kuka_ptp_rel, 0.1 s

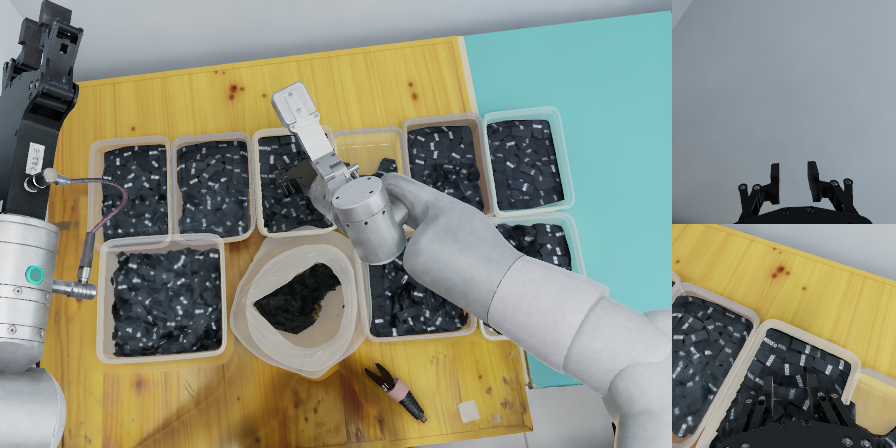R joints 68 23 -95 -66 94 23 -22, 623 -43 81, 62 29 -73, 41 -91 -1, 32. L joints -46 11 16 -123 -88 25 71, 536 116 588, 98 -19 3, -15 -68 72, 27. Camera 241 -43 1020, 29 -4 -96, -15 -99 0

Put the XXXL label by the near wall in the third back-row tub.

R: PTP_REL {A1 -0.43, A2 -0.91, A3 -0.29, A4 1.83, A5 -0.36, A6 -0.30, A7 0.80}
R: GRIP(20.8)
L: GRIP(26.6)
